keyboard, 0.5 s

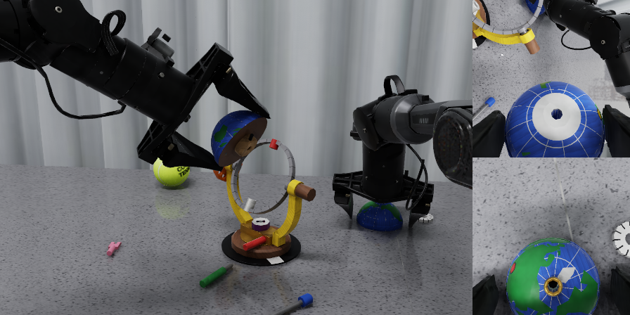R 229 373 830, 16 84 52, 95 0 -31, 86. L -2 178 607, 76 56 33, 61 -80 -3, 73. Camera 391, 0 32 95, 100 0 0

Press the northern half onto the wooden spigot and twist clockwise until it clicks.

R> f1 x5 L> x40
